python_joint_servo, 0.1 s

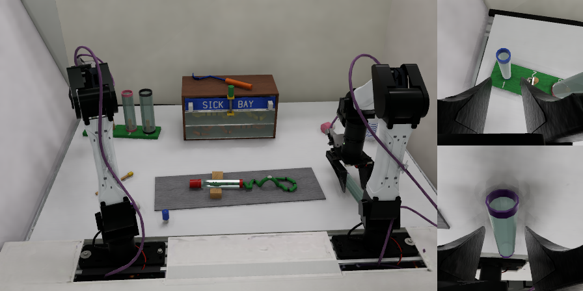R joints -2 94 53 -51 0 -11, 222 -318 21, -4 0 -100, 16 -99 -1, 57. L joints 18 115 77 17 7 3, 555 464 124, 91 17 -37, 18 -98 -1, 41. Camera -765 120 822, 83 -5 -55, -5 -100 0
right.servo_j([-0.029, 1.648, 0.933, -0.883, -0.008, -0.188])
right.gripper.move(0.057)
left.servo_j([0.306, 2.013, 1.342, 0.301, 0.115, 0.050])
left.gripper.move(0.041)

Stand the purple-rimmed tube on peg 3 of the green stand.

right.servo_j([-0.026, 1.660, 0.937, -0.853, -0.007, -0.185])
